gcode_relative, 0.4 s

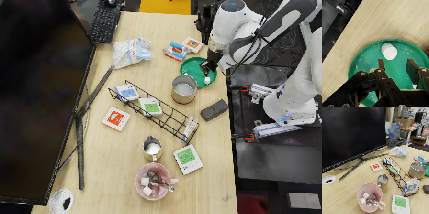R 318 -131 88, 0 0 -100, 80 60 0, 38. Camera 497 466 854, 3 -46 -89, -100 -8 0

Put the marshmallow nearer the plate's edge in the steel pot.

G91 G1 X2.8 Y-3.2 Z-25.8 A0.0 B0.0 C0.0 S37.6
